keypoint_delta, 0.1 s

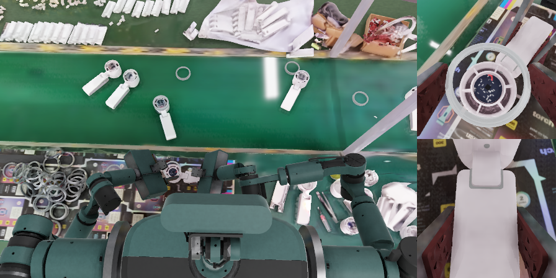R -52 1171 304, -56 82 12, 20 -1 98, 36. L -130 1112 319, 63 71 32, 46 0 -89, 55. Camera 1197, 0 93 36, 100 0 0

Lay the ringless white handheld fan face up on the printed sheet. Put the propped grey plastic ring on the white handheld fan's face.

R500500500503500516497500484 L500505501495500508505500488
